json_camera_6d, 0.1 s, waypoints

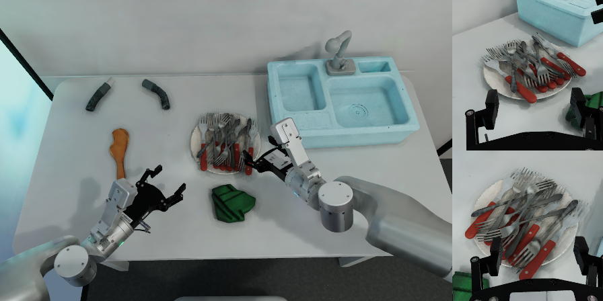R 84 -5 777, -47 -44 76, 85 -47 25, 69. L -134 69 744, 60 -61 52, 79 54 -28, 68. Camera 851, 0 -45 -89
{"right": {"position": [0.084, -0.005, 0.777], "rotation": [-0.250, -0.763, -0.597, 0.846, -0.471, 0.248], "gripper": 0.069}, "left": {"position": [-0.134, 0.069, 0.744], "rotation": [0.112, -0.578, -0.808, 0.795, 0.540, -0.276], "gripper": 0.068}}

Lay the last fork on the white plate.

{"right": {"position": [0.090, 0.001, 0.770], "rotation": [-0.261, -0.737, -0.623, 0.825, -0.506, 0.252], "gripper": 0.070}, "left": {"position": [-0.134, 0.069, 0.744], "rotation": [0.112, -0.579, -0.808, 0.795, 0.540, -0.276], "gripper": 0.070}}
